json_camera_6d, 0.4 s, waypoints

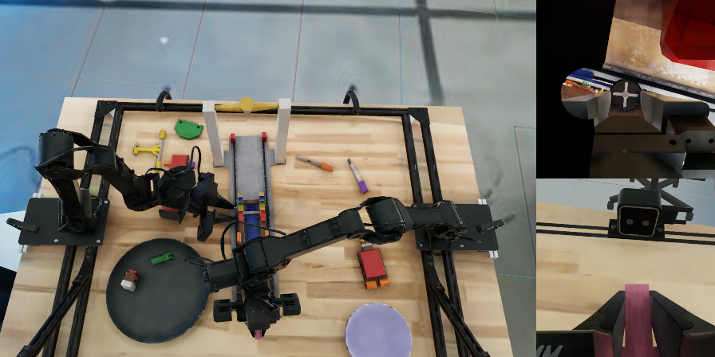R -23 345 900, 3 93 36, -100 5 -5, 16. L -101 91 1056, 86 28 43, -6 -77 63, 33. Camera 1037, 2 -40 -92
{"right": {"position": [-0.023, 0.345, 0.900], "rotation": [0.064, 0.358, -0.931, -0.997, 0.051, -0.049], "gripper": 0.016}, "left": {"position": [-0.101, 0.091, 1.056], "rotation": [-0.508, 0.573, 0.643, -0.065, -0.770, 0.635], "gripper": 0.033}}

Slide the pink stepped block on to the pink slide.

{"right": {"position": [-0.024, 0.340, 0.903], "rotation": [0.061, 0.361, -0.930, -0.998, 0.050, -0.045], "gripper": 0.010}, "left": {"position": [-0.101, 0.091, 1.056], "rotation": [-0.507, 0.575, 0.643, -0.065, -0.769, 0.636], "gripper": 0.000}}
